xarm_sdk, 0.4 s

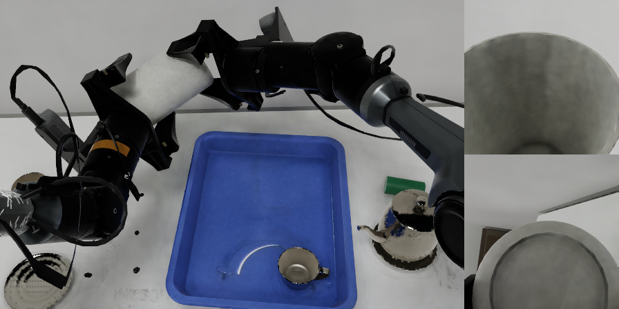R 560 59 216, 46 84 -29, 14 -39 -91, 75. L 536 125 195, 98 -18 -3, 11 46 88, 99. Camera 13 -1 620, 68 1 -73, -1 -100 -3
right.set_servo_cartesian([559.6, 59.4, 216.3, -107.6, -17.4, -23.1])
right.set_gripper_position(640)
left.set_servo_cartesian([536.5, 125.4, 195.4, 92.1, 28.0, 80.6])
left.set_gripper_position(844)

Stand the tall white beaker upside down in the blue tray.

right.set_servo_cartesian([564.1, 54.7, 219.5, -107.0, -16.1, -23.7])
right.set_gripper_position(512)
left.set_servo_cartesian([531.1, 127.4, 194.4, 93.3, 27.8, 81.3])
left.set_gripper_position(850)
